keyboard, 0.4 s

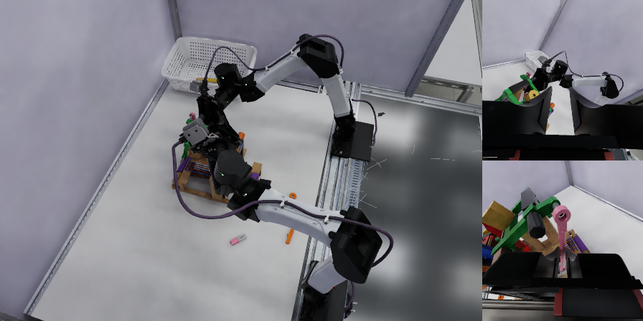R -135 906 742, -62 13 -77, -72 32 62, 10. L -64 693 600, -24 -17 96, 82 -56 11, 34. Camera 1074, -1 82 57, 100 1 0

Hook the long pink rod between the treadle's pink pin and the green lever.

R> a1 s3 x10
